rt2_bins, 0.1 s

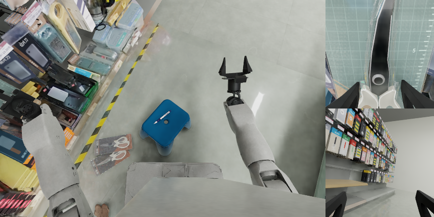R 642 -272 526, 84 8 54, 0 -99 15, 89. L 434 733 512, 39 88 -28, 91 -41 0, 52. Base. Camera 164 61 1156, 34 0 -94, 1 -100 0

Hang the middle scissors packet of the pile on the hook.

0 128 128 128 128 128 128 3 128 130 127 129 128 128 153 128 128 128
